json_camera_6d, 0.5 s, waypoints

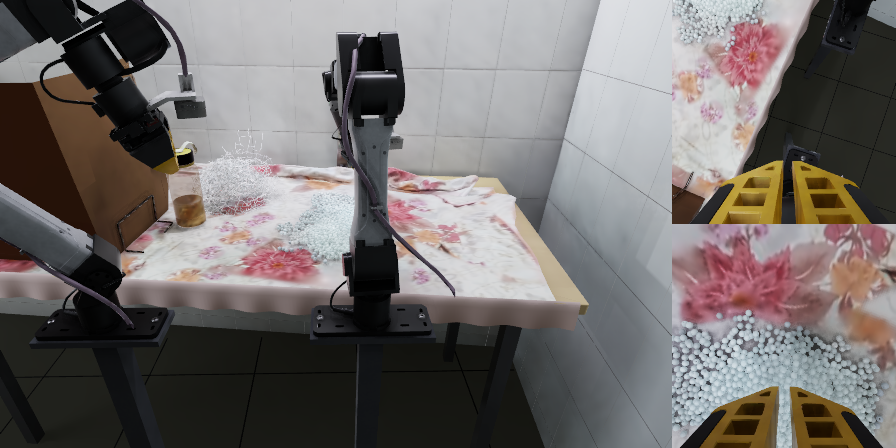R 82 -108 963, 36 76 54, 36 42 -83, 5. L -255 -91 628, 40 73 55, 34 44 -83, 5. Camera 488, 0 -88 -47
{"right": {"position": [0.082, -0.108, 0.963], "rotation": [0.860, -0.497, 0.115, 0.356, 0.423, -0.833], "gripper": 0.005}, "left": {"position": [-0.255, -0.091, 0.628], "rotation": [0.854, -0.515, 0.071, 0.336, 0.442, -0.832], "gripper": 0.005}}

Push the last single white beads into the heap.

{"right": {"position": [0.109, -0.122, 0.949], "rotation": [0.843, -0.529, 0.096, 0.368, 0.437, -0.821], "gripper": 0.005}, "left": {"position": [-0.255, -0.091, 0.629], "rotation": [0.854, -0.516, 0.071, 0.336, 0.442, -0.831], "gripper": 0.004}}
